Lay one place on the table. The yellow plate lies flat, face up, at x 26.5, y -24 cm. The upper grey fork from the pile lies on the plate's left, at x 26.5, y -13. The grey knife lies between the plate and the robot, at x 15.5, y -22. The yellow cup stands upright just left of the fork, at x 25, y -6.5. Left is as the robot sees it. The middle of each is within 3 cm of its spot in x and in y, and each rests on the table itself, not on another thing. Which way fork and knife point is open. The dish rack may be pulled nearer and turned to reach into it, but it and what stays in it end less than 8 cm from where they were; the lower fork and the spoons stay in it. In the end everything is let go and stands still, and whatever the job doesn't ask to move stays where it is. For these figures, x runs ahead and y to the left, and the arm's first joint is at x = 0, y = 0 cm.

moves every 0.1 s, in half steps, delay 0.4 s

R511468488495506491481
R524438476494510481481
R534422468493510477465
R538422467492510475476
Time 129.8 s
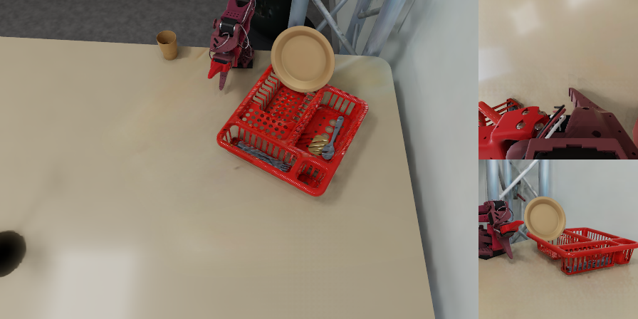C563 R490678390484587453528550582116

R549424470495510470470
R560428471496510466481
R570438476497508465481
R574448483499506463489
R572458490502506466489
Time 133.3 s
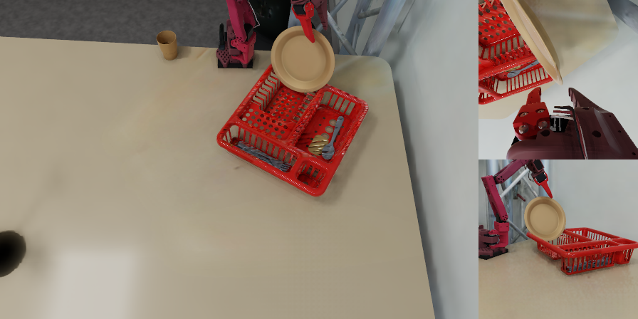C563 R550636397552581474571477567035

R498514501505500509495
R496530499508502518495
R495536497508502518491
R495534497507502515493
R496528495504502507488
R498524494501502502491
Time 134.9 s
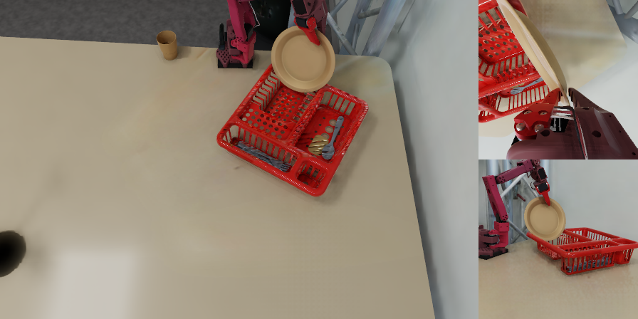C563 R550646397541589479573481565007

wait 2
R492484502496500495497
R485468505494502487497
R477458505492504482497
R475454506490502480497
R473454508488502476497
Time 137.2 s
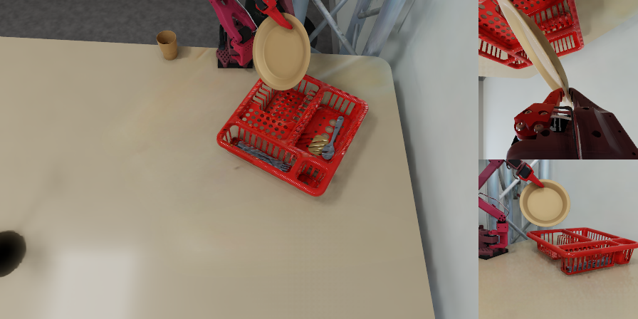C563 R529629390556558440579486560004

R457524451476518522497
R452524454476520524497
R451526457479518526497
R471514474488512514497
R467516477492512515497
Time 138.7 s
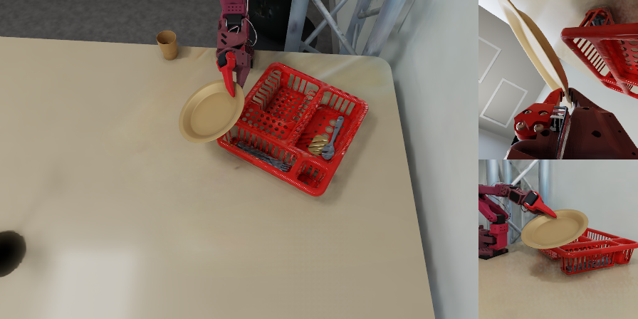C563 R497647361496537407584551517004

R458524486502512512497
R458518486500510513497
R447524483501512516497
R457520489502510512497
R455520491502510512497
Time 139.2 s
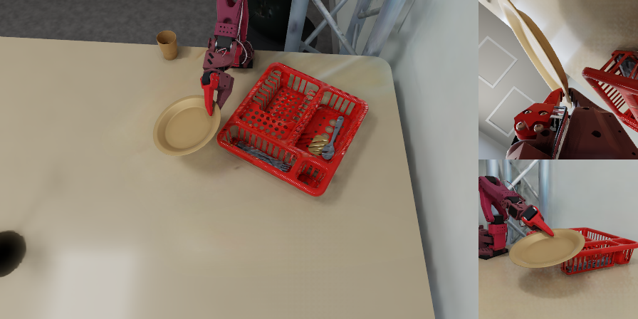C563 R485656356480539410578561509004

R442522489503514516497
R447522492504512513497
R448520495502512514497
R440522496503514516497
R439524498504514513497
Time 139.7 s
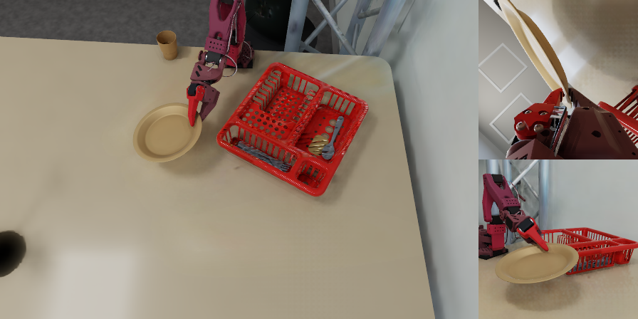C563 R473663353466538414571570503004

R454530502503510510497
R468530504501506510497
R474526504500506508497
R480518502500504506497
R485512500500502506497
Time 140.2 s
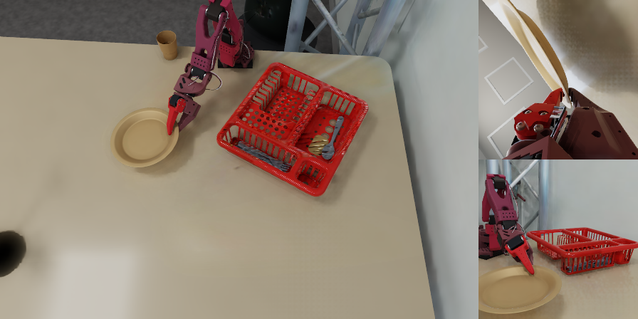C563 R459671353453540421565576500004

R490512501
R490510501
R492508500499502504497
R494506500
R492508500
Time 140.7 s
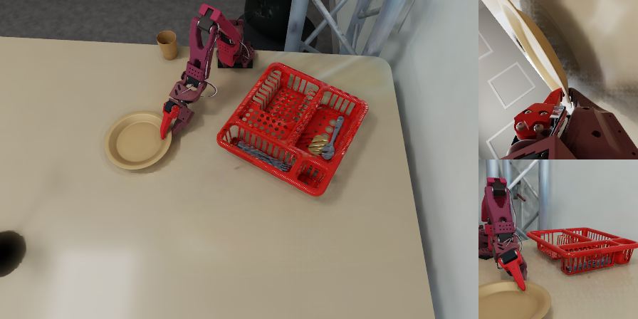C563 R454678355449540424562579499004

R492508500
R494502500
hold
hold
hold
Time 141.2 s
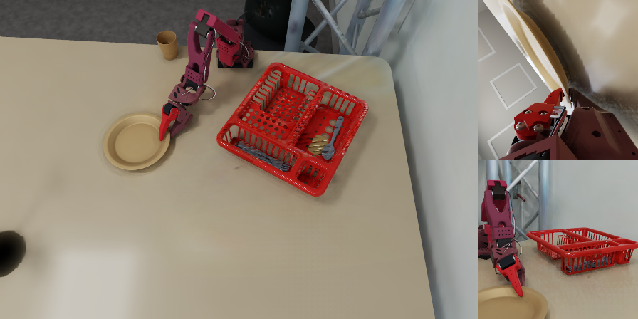C563 R452680355447538424560580498004

R497500499501500502519
R499500498499500503519
R499498498498500501515
hold
hold
hold
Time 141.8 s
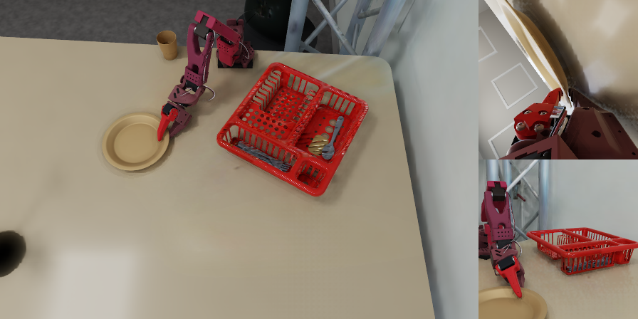C563 R452681355446537424560580498012

hold
R512498519
R524494536
R530482537503500495500
R531468526504498492500
R528462516507498489500
R528462508510496486500
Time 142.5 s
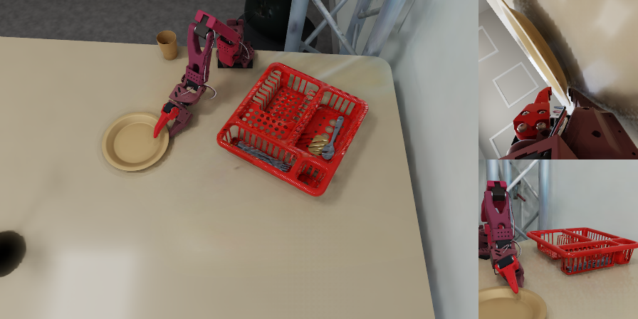C563 R453680357446537424559581497021

R530462503515490493505
R536466501521484500505
R536474501523478507505
R535480499525474513500
R533488498528472514500
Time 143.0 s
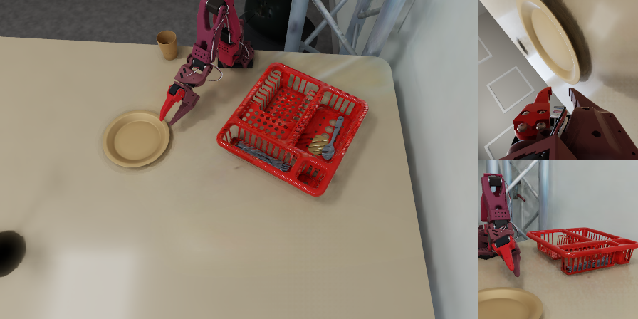C563 R458671363449544426564577502022

R530488497526470517500
R530490495522470518500
R528492495521470519500
R527494498522470516500
R527492498522470516500
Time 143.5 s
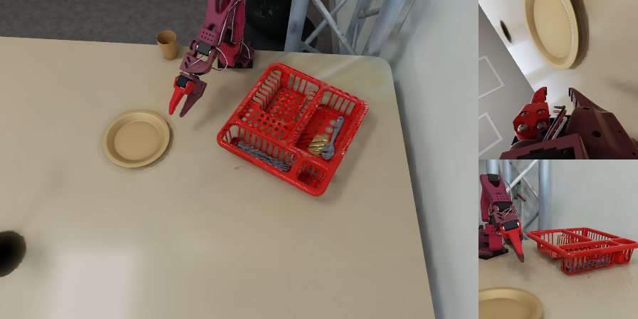C563 R466666364458558430555577532027

R527492498520470517500
R527492498520470517500
R527492498520468517500
R527494498520468517500
R525494499520468517505
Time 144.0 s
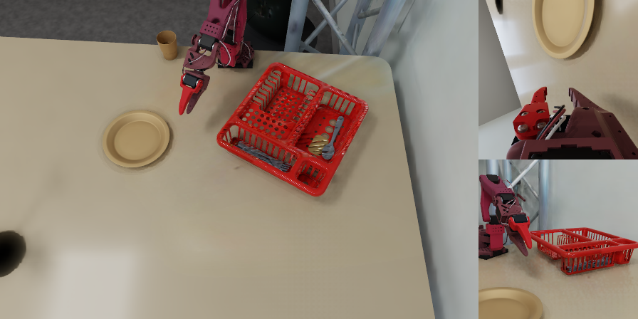C563 R471664364466566433531575559027

R525494499518468517505
R525494499517466515505
R525496499517466515500
R524496497517466515500
R524498497517466515500
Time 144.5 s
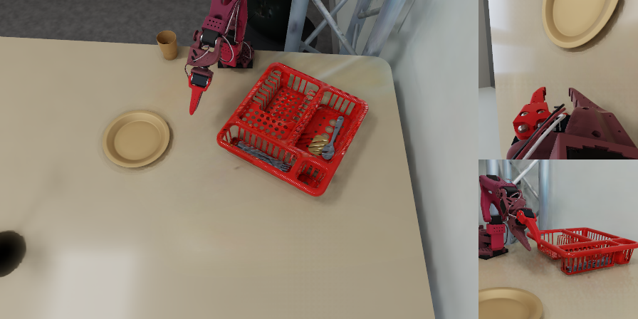C563 R476663363473574438501565576030

R524498497516466516500
R525502499517464515500
R525502499517464515500
R524500497517464514500
R522502497517464514500
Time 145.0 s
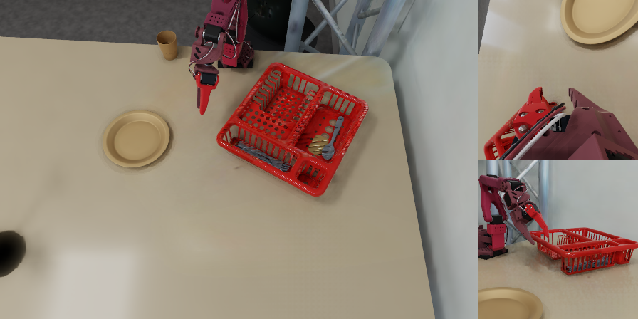C563 R481660363478578441469552580033

R522504497515464514500
R524504497515464514500
R524502497515462514500
R522504497514464512500
R524504497514464512500
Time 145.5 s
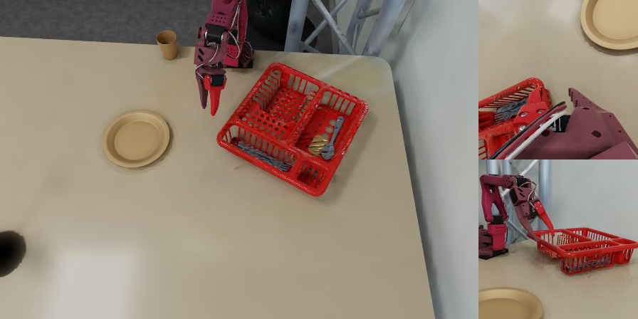C563 R485660362484583447439534572033

R524504497512462513500
R522504495512462513500
R522506495514462512500
R523506495512462513500
R524506497512462511500
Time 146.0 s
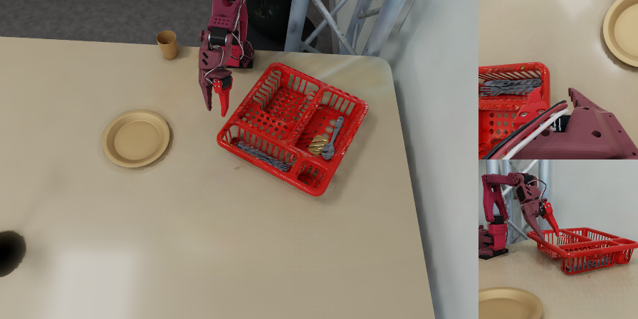C563 R490660361489587452416518551033

R524506497512462511500
R523506495512460511500
R523508495512460511500
R524508497510460512500
R524506497510460512500
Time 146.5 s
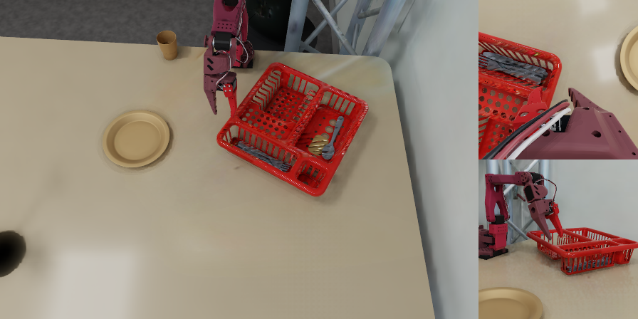C563 R494661359493591458402503522033

R524506497512460511500
R524506497509462510500
R524508497509462510500
R525506499511460509500
R525506499511460509500
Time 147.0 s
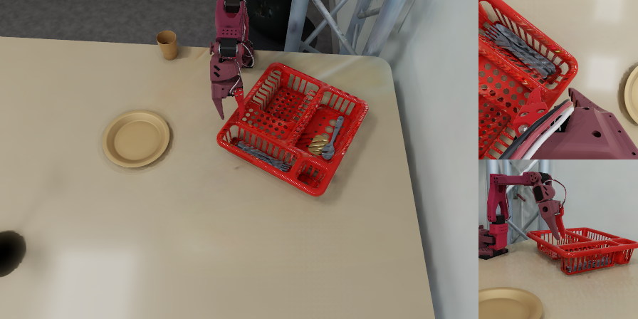C563 R498662358496593463401492491033

R525506499509460510500
R523508499509460510500
R523506499509460510500
R523506499509462508500
R523506499506466506500
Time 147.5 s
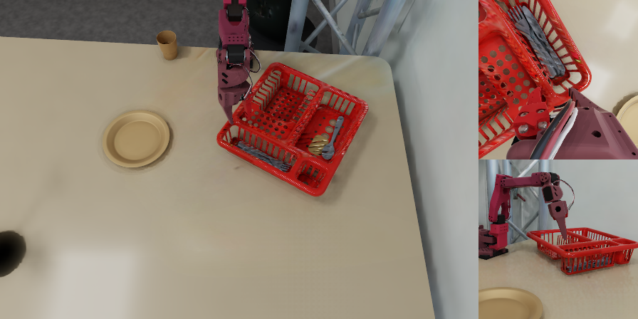C563 R503663356499595470412485454033

R520506502508474504500
R520504502508474504500
R519504500506470506500
R519504500506472505500
R513504502505486503500
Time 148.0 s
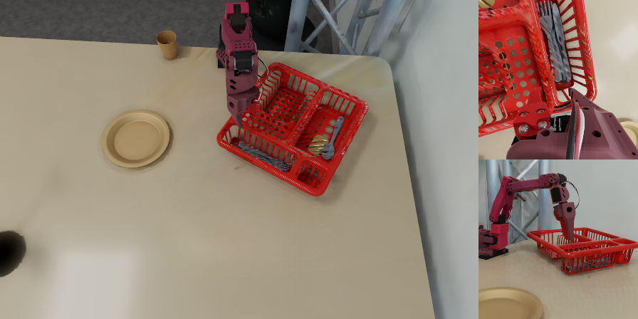C563 R507664355501597475432482429033

R508502504503494501500
R506502505
R506502505
R508502504
R508502504
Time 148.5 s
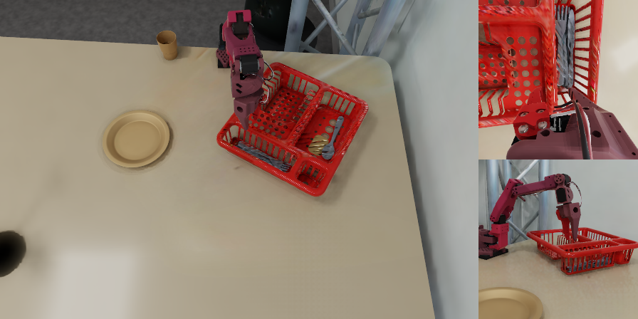C563 R509664355501598478445483418033

R505502503
hold
hold
hold
hold
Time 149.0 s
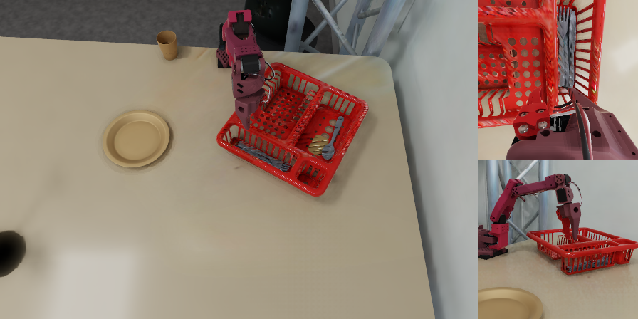C563 R510664355502598479446483417033

R501520504511502501500
R504538505518502503500
R504538507518502503493
R504524505513502502493
R501512504507502502487
R503504501502500499488
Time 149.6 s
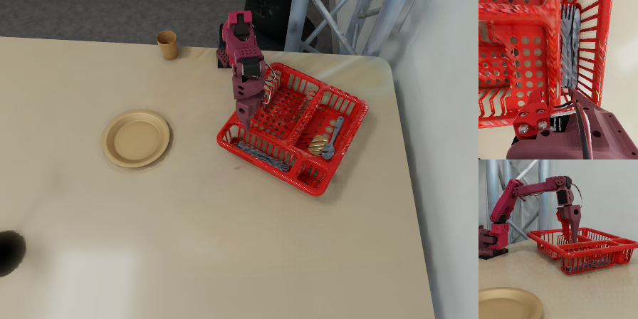C563 R510665355501598481447485417033

R501498497498500501492
hold
hold
hold
hold
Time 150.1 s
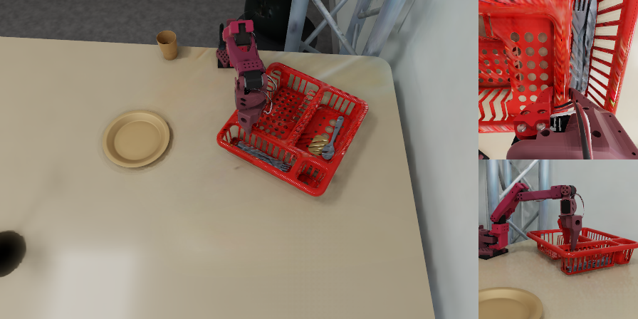C563 R511672357500600492448493415019

R500500500500502500493
R500500500500502500493
R500500500500502500493
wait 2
R499500509502506499490
R499500517504510501490
R499500530504516499490
R497500539502520499490
R497500545502522499490
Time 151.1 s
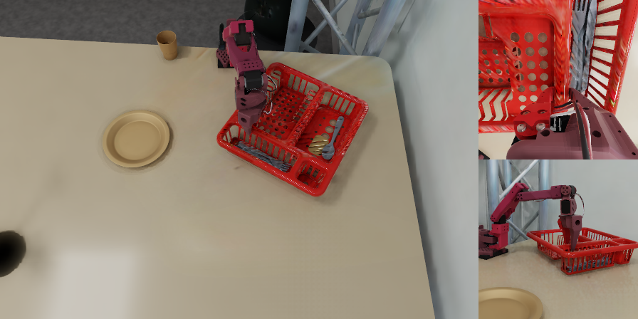C563 R511672357500600492447494415018

R499500549502526499490
R502500552502528499490
R504500551501526497490
R504500551499526498490
R503500549499526498490
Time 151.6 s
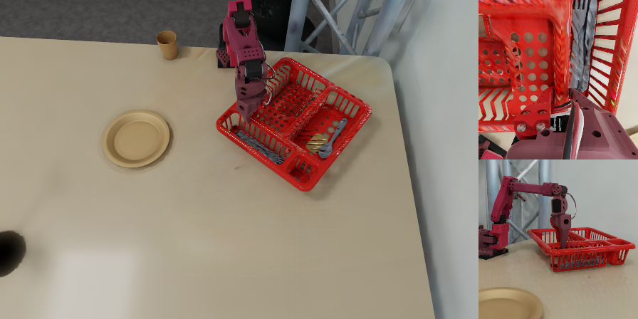C563 R511672365500600494433495426018

R505500549499526498490
R507500548499526498490
R508498546499526498490
R509500541499524498490
R506500525499514498490
